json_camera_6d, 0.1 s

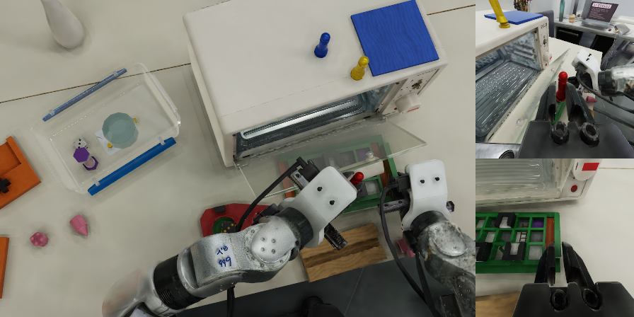R 241 34 811, -16 -57 80, 98 -20 5, 9. L 150 31 690, 72 -46 52, 64 73 -24, 10. Camera 819, 0 -26 -97
{"right": {"position": [0.241, 0.034, 0.811], "rotation": [-0.128, -0.796, -0.592, 0.979, -0.199, 0.055], "gripper": 0.009}, "left": {"position": [0.150, 0.031, 0.690], "rotation": [0.273, -0.504, -0.820, 0.635, 0.734, -0.240], "gripper": 0.010}}

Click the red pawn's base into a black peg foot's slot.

{"right": {"position": [0.241, 0.034, 0.811], "rotation": [-0.128, -0.796, -0.592, 0.979, -0.198, 0.055], "gripper": 0.000}, "left": {"position": [0.150, 0.029, 0.689], "rotation": [0.265, -0.515, -0.815, 0.640, 0.726, -0.251], "gripper": 0.000}}
